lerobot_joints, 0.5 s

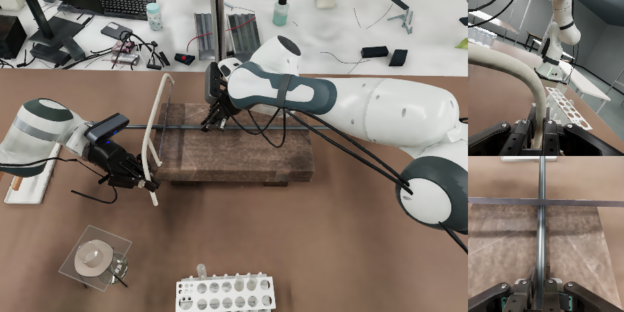R joints 26 49 15 -74 27 139 -76, 616 39 149, -1 57 -82, 100 2 0, 14. L joints 11 29 -28 -121 -63 100 119, 388 154 201, -50 -85 -16, -81 40 43, 12. Camera -11 -29 932, 55 -2 -83, 1 -100 2
{"right_j1.pos": 26.4, "right_j2.pos": 48.6, "right_j3.pos": 15.4, "right_j4.pos": -73.5, "right_j5.pos": 27.1, "right_j6.pos": 138.7, "right_j7.pos": -75.6, "right_grip.pos": 16, "left_j1.pos": 10.6, "left_j2.pos": 29.2, "left_j3.pos": -28.0, "left_j4.pos": -121.3, "left_j5.pos": -63.4, "left_j6.pos": 99.9, "left_j7.pos": 119.2, "left_grip.pos": 13}

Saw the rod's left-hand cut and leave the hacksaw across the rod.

{"right_j1.pos": 26.4, "right_j2.pos": 48.6, "right_j3.pos": 15.4, "right_j4.pos": -73.5, "right_j5.pos": 27.1, "right_j6.pos": 138.6, "right_j7.pos": -75.6, "right_grip.pos": 0, "left_j1.pos": 11.9, "left_j2.pos": 16.0, "left_j3.pos": -32.0, "left_j4.pos": -140.0, "left_j5.pos": -71.6, "left_j6.pos": 101.0, "left_j7.pos": 126.4, "left_grip.pos": 0}
